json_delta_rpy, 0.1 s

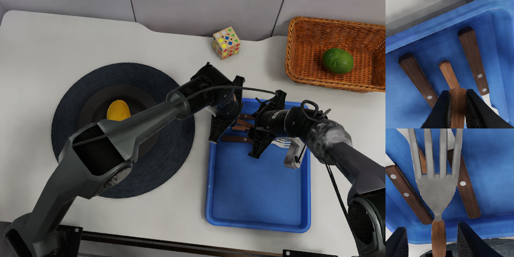R 328 -137 83, 27 31 -91, -93 32 -17, 35. L 343 -82 77, 9 -25 -96, 94 -31 17, 12. Camera 11 -20 956, 32 3 -95, 10 -99 0

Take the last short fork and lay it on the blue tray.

{"right": {"position": {"x": 0.3, "y": -0.2, "z": -0.8}, "grip": 0.36}, "left": {"grip": 0.00}}
